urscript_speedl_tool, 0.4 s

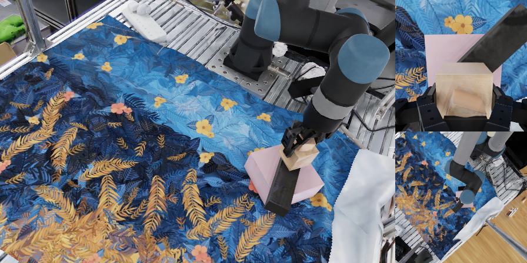R 327 611 438, 0 100 0, 93 0 37, 57. Camera 776, 11 79 60, 99 -13 0

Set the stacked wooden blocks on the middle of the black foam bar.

speedl(in_tool([-0.002, -0.001, 0.014, 0.00, 0.00, 0.00]), a=5)
rq_move(185)
